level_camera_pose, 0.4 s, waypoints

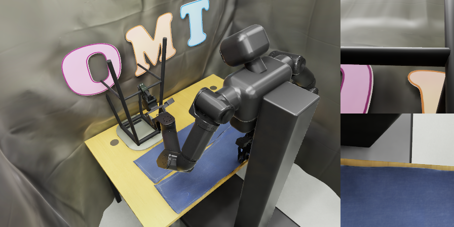R 329 1180 905, -31 91 -26, -64 0 77, 10. L -211 770 1110, -43 -71 56, -44 70 56, 14. Camera 1208, -4 66 75, 100 7 0
R582795476469591474436500577010 L447692528457429556456570556014

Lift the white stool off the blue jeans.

R581795477468591475438500579000 L450698524457429556456571556065
